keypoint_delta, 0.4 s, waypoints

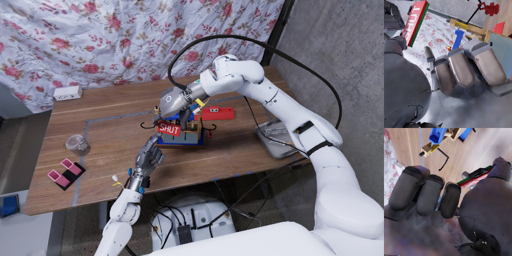R -75 577 415, -7 99 15, 97 10 -24, 80, tips -55 -111 238, -60 -209 243, -20 -140 138, -1 -142 133, 16 -150 128. L -126 618 379, 73 -61 31, 17 60 78, 31, tips -86 141 213, -85 185 218, -43 153 124, -25 150 119, -9 162 112. Camera 878, 0 83 57, 100 0 0

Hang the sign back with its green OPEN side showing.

R500500500519501496480497505i500500500m500500500r500500500 L537471517498505509498499503t500501500i500500500
